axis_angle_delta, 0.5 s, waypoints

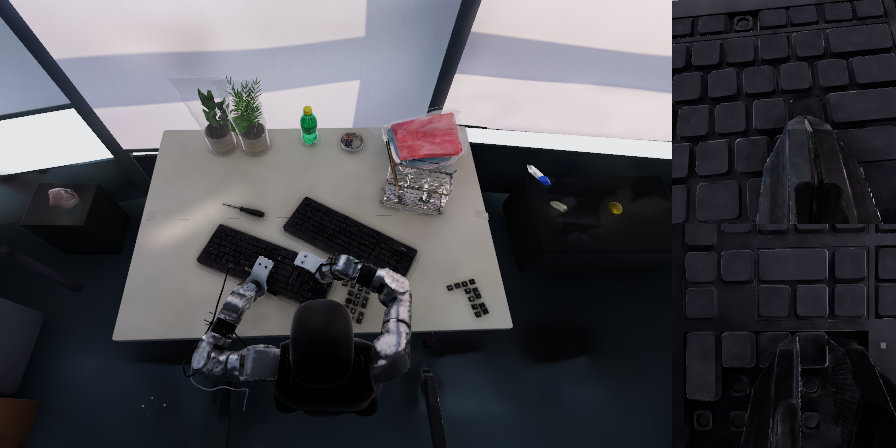R 290 51 25, 20 49 -85, 93 -38 0, 14. L 305 169 23, 68 -34 -65, -47 -88 -3, 0. Camera -108 -10 1129, 46 -2 -89, -2 -100 1

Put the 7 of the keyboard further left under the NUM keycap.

right position: -0.4 -1.2 2.3; rotation: -0.66 0.60 0.45 0.5; gripper: 0.0
left position: -1.8 0.4 -2.3; rotation: 0.23 0.97 0.07 5.8
